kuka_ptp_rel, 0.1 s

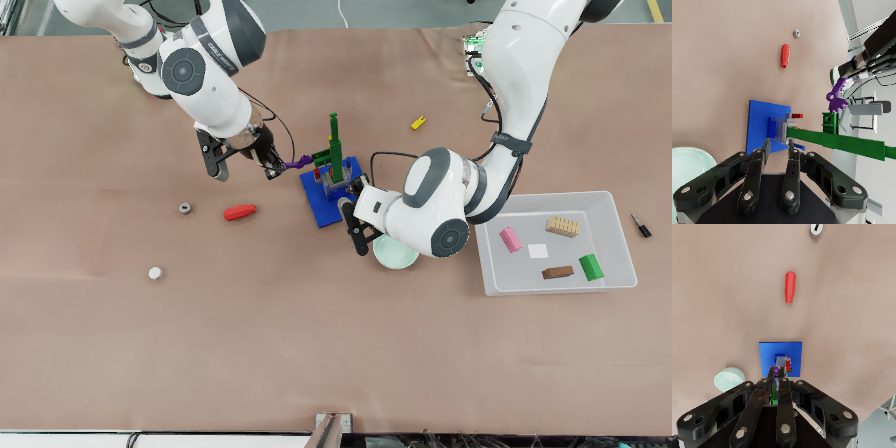R joints 57 9 -19 -116 21 128 95, 434 -106 231, -8 23 -97, -93 -37 -1, 8. L joints -26 42 -7 -80 -36 102 45, 481 60 163, -55 -42 -72, -66 -32 68, 29. Camera 871 50 1022, -35 -4 -94, 0 100 -4

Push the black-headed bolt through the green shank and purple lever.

R: PTP_REL {A1 0.03, A2 0.08, A3 0.02, A4 0.11, A5 0.02, A6 -0.02, A7 0.05}
R: GRIP(0.0)
L: GRIP(29.0)
